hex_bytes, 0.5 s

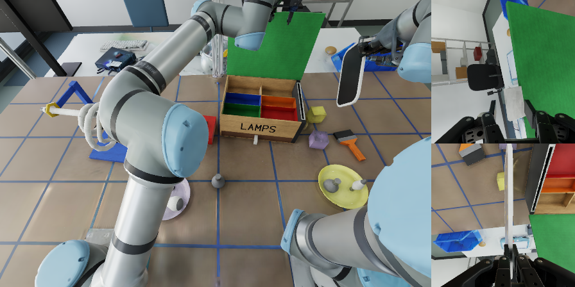R 476 362 584, 9 79 61, -99 0 15, 7. L 212 295 807, 36 48 80, -20 88 -44, 46. Camera 750, -2 83 55, 100 2 0

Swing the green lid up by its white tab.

800800800800800800FF87F87FF75D81A8067F38AB
